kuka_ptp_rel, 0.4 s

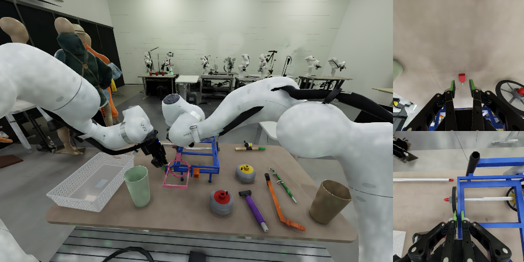R joints 29 35 21 -84 -40 130 67, 594 103 108, 44 1 -90, 1 -100 -1, 8. L joints -25 4 4 -134 -33 143 -86, 489 170 39, 2 -34 -94, 100 2 1, 41. Camera -102 -27 571, 88 4 -47, 6 -100 1

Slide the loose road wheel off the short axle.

R: GRIP(0.0)
L: PTP_REL {A1 2.01, A2 -2.84, A3 1.88, A4 3.30, A5 0.55, A6 -7.58, A7 0.65}
L: GRIP(49.7)
